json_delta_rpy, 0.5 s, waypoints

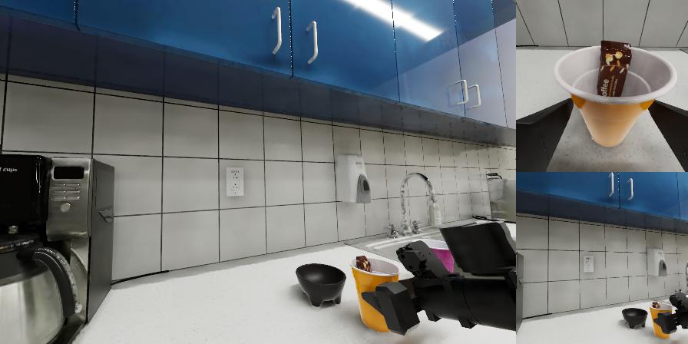R 348 31 69, 94 9 -33, 9 -100 -1, 86. Camera 51 407 286, 93 -35 8, -35 -94 -2

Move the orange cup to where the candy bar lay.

{"arm": {"position": {"x": -64.9, "y": -5.2, "z": 66.7}, "rotation": {"roll": -0.5, "pitch": 7.3, "yaw": 0.2}}}
